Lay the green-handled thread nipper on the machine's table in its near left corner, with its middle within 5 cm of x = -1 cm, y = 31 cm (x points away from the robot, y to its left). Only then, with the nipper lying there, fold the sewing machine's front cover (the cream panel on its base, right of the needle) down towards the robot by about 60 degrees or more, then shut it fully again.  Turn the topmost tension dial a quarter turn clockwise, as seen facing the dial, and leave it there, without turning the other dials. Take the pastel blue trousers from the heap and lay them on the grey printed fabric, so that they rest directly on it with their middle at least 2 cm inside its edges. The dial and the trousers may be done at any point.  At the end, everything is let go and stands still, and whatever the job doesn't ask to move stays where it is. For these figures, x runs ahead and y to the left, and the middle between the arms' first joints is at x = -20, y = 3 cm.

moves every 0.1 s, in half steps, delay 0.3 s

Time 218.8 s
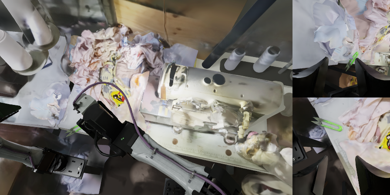C567 R451673303438562549562501578060 L363685322553543573566425498050

R551526467494492487514
R553528468492492487508
R552522471494492489500
R544522472494492489500
R538524471494492489500
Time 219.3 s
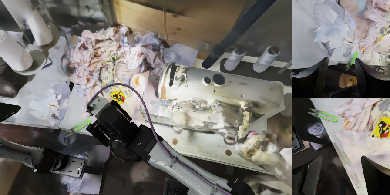C567 R460671301438562549562501578074 L363685322553543573566425498050

R536528472492492489500
R538528471492492489500
R538528471492492489500
R532528472494492489500
R526528475494494489500
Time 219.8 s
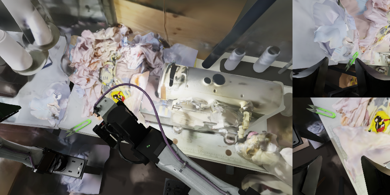C567 R465669300438561548562501579074 L363685322553543573566425498050

R520530476492494489500
R519532479492494489500
R519530479492494489500
R519530479494494489500
R515524481494494491500
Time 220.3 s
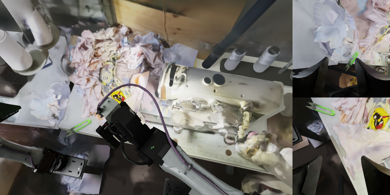C567 R467669299438562548562501579074 L363685322553543573566425498050

R510516486497496494500
R503506493
hold
hold
hold
